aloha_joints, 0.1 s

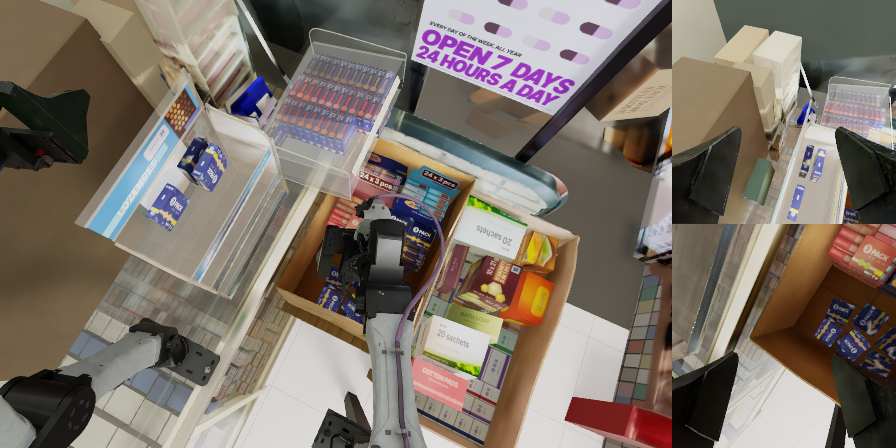R joints 23 90 61 -21 -23 10, 326 -18 442, 38 59 -71, 45 -79 -41, 87. L joints 17 71 125 -59 -3 0, 256 315 875, 94 33 -8, 34 -94 0, 87. Camera 159 -87 1228, 27 13 -95, 43 -90 0
[0.289, 1.243, 2.185, -1.025, -0.057, -0.007, 1.00, 0.394, 1.578, 1.066, -0.373, -0.410, 0.169, 1.00]

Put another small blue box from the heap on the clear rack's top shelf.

[0.289, 1.243, 2.185, -1.025, -0.057, -0.007, 1.00, 0.380, 1.689, 1.043, -0.370, -0.323, 0.255, 1.00]
